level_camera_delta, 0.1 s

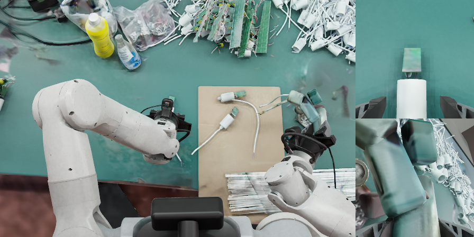R 398 1203 341, 51 44 74, 65 -76 0, 35. L -28 1317 412, 10 82 57, 98 0 -17, 45. Camera 1353, 0 96 29, 100 0 0

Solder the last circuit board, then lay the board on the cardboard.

R500500500500500500465 L501511506500500500496
